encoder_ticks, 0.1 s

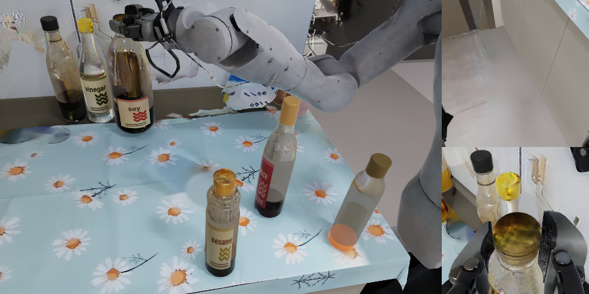R joints -31 -91 77 -73 -118 46 55, 678 -331 270, 73 -67 -15, -67 -74 0, 39. L joints 95 -73 -148 -117 14 -50 -71, 356 451 180, 90 -36 -25, -37 -93 2, 121. Camera 633 402 546, -19 -74 -65, -98 20 6
1697,1017,2929,1223,709,2566,2676,39,3128,1218,361,717,2212,1485,1239,121

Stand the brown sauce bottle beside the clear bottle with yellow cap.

1696,1018,2930,1221,710,2565,2674,0,3128,1218,361,717,2212,1485,1239,121
